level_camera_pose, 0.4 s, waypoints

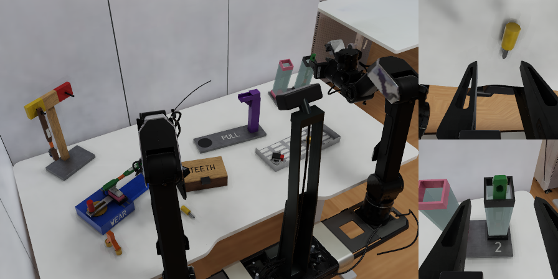R 365 725 1266, -26 13 96, 97 1 26, 59. L -97 862 765, 25 96 -13, 66 -7 75, 42. Camera 922, -1 65 76, 100 1 0
R591681566474513596597501526059 L476715441525596487566493575042

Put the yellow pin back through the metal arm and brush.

R591681566474513596597501526060 L478720447522594475576500565042
